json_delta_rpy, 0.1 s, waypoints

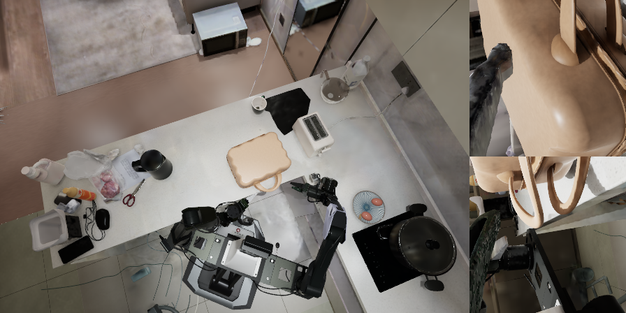R 437 -132 99, 4 95 -30, -4 -30 -95, 69. L 287 65 155, 78 -46 -42, -34 24 -91, 68. Camera 118 85 1426, 27 10 -96, 34 -94 0

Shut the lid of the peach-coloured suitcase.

{"right": {"position": {"x": 1.6, "y": -3.4, "z": 4.4}, "rotation": {"roll": -0.1, "pitch": -0.6, "yaw": -1.0}, "grip": 0.69}, "left": {"position": {"x": -3.2, "y": 0.7, "z": 3.3}, "rotation": {"roll": -0.4, "pitch": -0.2, "yaw": 0.3}, "grip": 0.69}}
